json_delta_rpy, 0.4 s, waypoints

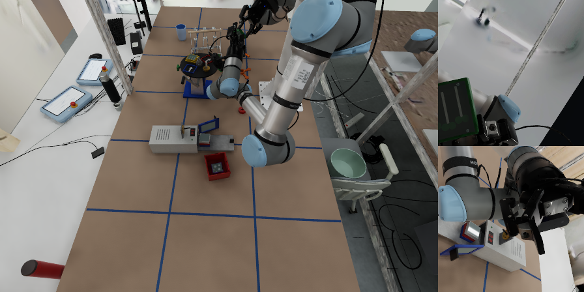R 282 23 442, 55 66 -51, 67 3 74, 56. L 309 96 492, -12 -94 31, 50 21 84, 72. Camera 377 1107 1048, 1 -55 -83, -100 -3 1

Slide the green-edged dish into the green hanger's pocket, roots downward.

{"right": {"position": {"x": 16.6, "y": -122.2, "z": -153.1}, "rotation": {"roll": 10.4, "pitch": 19.7, "yaw": -16.3}, "grip": 0.19}, "left": {"rotation": {"roll": -0.1, "pitch": 0.0, "yaw": 0.0}}}
